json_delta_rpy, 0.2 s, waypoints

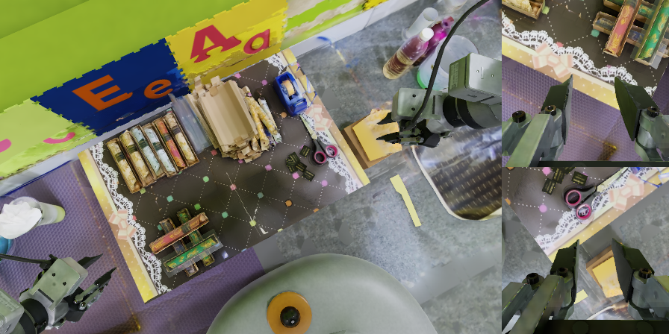R 362 -306 172, 21 27 -94, 83 -56 2, 28. L 371 262 141, 20 -36 -91, -90 -44 -2, 35. Camera 321 -17 753, 15 -7 -99, -45 -90 0

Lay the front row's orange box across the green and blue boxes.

{"done": true}
